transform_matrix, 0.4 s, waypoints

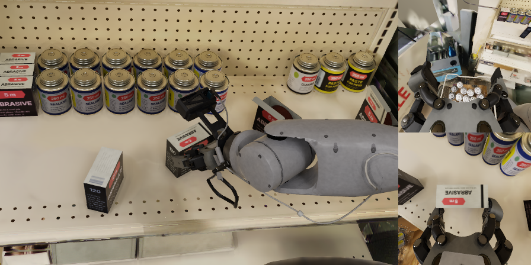R 466 -358 49, 74 -17 -65, -23 -97 0, 95. L 360 444 180, 88 -38 -27, -40 -92 0, 121. Camera 145 136 706, 38 -59 -72, -78 -62 9
right matrix: 0.631 -0.230 0.741 0.466 -0.150 -0.973 -0.174 -0.358 0.761 -0.001 -0.649 0.049; gripper: 0.095
left matrix: 0.251 -0.396 0.883 0.360 -0.106 -0.918 -0.381 0.444 0.962 0.002 -0.272 0.180; gripper: 0.121

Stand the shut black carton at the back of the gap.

right matrix: 0.625 -0.227 0.747 0.468 -0.148 -0.974 -0.173 -0.359 0.766 -0.002 -0.642 0.068; gripper: 0.054
